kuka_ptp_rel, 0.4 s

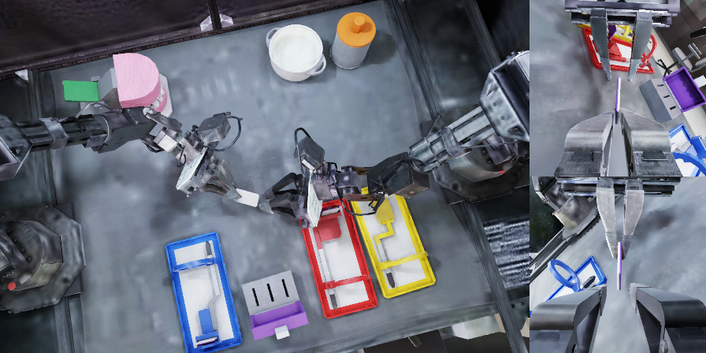R joints 8 12 50 26 -43 26, -6 -14 75, 16 91 -38, 73 -37 -58, 21. L joints 29 21 32 -85 61 96, 21 41 71, -66 -62 -43, -72 34 60, 1. Camera -159 20 887, 24 -5 -97, -23 -97 -1

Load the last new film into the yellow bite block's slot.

R: PTP_REL {A1 -0.67, A2 1.73, A3 -1.95, A4 -0.82, A5 0.32, A6 0.26}
R: GRIP(21.7)
L: GRIP(0.0)
